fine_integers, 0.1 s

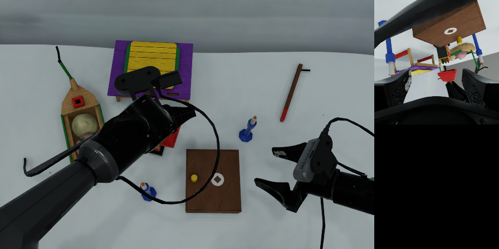R 325 -140 153, 33 78 -53, -85 49 20, 75. L 401 87 178, 38 3 -93, -33 94 -10, 13. Camera 163 18 791, 36 2 -93, 6 -100 0
32533,-14026,15349,-10138,19967,8066,7480,40134,8709,17779,-4870,27122,-547,1347

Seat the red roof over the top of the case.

32613,-13993,15500,-10170,19914,8070,7554,40876,10686,17513,-4539,26229,765,0
